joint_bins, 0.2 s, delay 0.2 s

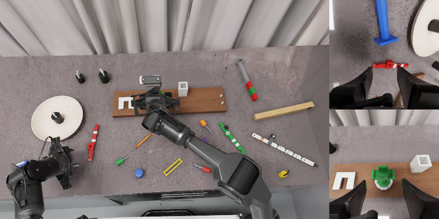R joints 53 116 -109 -39 60 62, 421 30 130, 71 1 -70, 2 -100 0, 60. L joints 24 56 -42 -20 59 -72, 219 312 85, 44 -11 -89, 88 22 41, 42. Camera 2 9 852, 45 -1 -89, -3 -100 0

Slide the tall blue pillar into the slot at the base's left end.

128 128 128 128 128 128 155 153 139 121 122 133 156 107
